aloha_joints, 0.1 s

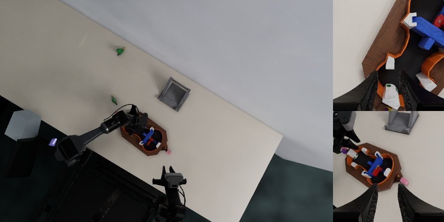R joints 6 54 -46 31 54 -25, 225 -183 244, 49 48 -72, 42 -86 -29, 29. L joints -28 111 -81 -8 57 42, 348 91 99, 9 -16 -98, -91 -41 -1, 33. Camera 399 -84 1314, 7 5 -100, 50 -86 -1
[-0.488, 1.942, -1.407, -0.147, 0.993, 0.740, 0.33, 0.104, 0.943, -0.799, 0.539, 0.949, -0.441, 0.29]

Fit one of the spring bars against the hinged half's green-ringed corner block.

[-0.437, 1.931, -1.437, -0.233, 1.012, 0.654, 0.34, 0.104, 0.943, -0.799, 0.539, 0.949, -0.441, 0.30]
